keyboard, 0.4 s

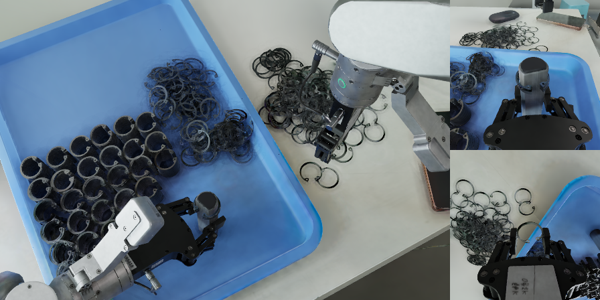R 147 678 342, -1 100 -1, -59 -2 -81, 33. L -24 734 259, 78 24 58, 60 0 -80, 28. Camera 801, 0 90 44, 100 0 0

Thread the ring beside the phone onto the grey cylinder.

R> a40 r13 s19 q21 x14 L> x28
